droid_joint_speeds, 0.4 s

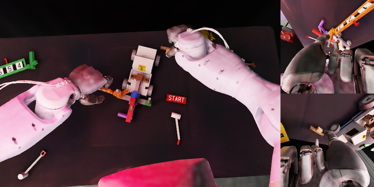R joints 84 -26 -11 60 -80 14 -30, 591 -136 59, -2 3 -100, -96 29 3, 40, tips -55 -64 200, -50 -113 201, -28 -75 101, -8 -76 93, 11 -84 84. L joints 104 -55 -31 103 -96 3 1, 427 124 146, -5 -16 -99, 89 -46 3, 28, tips -48 76 195, -46 113 194, -28 79 97, -7 80 91, 12 87 82. Camera 240 24 946, 20 -2 -98, -11 -99 0

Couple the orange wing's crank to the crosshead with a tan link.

[0.01, 0.06, -0.06, -0.08, 0.03, -0.01, 0.02, 0.55, 0.000, 0.000, 0.000, 0.000, 0.000, 0.000, 0.000, 0.000, 0.000, 0.000, 0.000, 0.000, 0.000, 0.000, 0.000, 0.00, 0.00, 0.00, 0.00, 0.00, 0.00, 0.00, 0.69, 0.000, 0.000, 0.000, 0.000, 0.000, 0.000, 0.000, 0.000, 0.000, 0.000, 0.000, 0.000, 0.000, 0.000, 0.000]
